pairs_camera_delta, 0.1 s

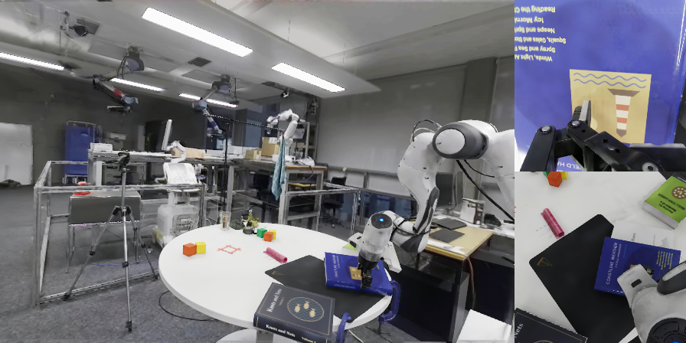R 445 457 1062, 2 84 55, -19 54 -82, 87. Camera 549, 8 -99 -7

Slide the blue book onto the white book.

position x=+3 y=-27 z=+35 rotation rx=-1.4 ry=+1.0 rz=+0.5 grip=+1
